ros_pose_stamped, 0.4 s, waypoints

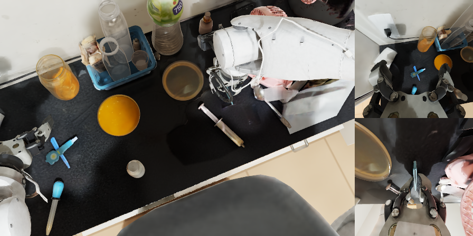R 419 -243 14, -1 0 -100, -9 -100 0, 8. L 457 234 200, 80 -15 -58, -16 -99 3, 120. Camera 185 -6 887, 23 -9 -97, -38 -93 0
right_pose: {position: {x: 0.4191, y: -0.2428, z: 0.0144}, orientation: {x: -0.999, y: 0.044, z: 0.004, w: 0.002}}
right_gripper: {position: 0.0076}
left_pose: {position: {x: 0.4565, y: 0.2338, z: 0.2003}, orientation: {x: 0.887, y: -0.061, z: 0.456, w: 0.051}}
left_gripper: {position: 0.1202}

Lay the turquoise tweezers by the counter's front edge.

right_pose: {position: {x: 0.4144, y: -0.2409, z: 0.0494}, orientation: {x: -1.000, y: 0.004, z: 0.001, w: 0.001}}
right_gripper: {position: 0.0000}
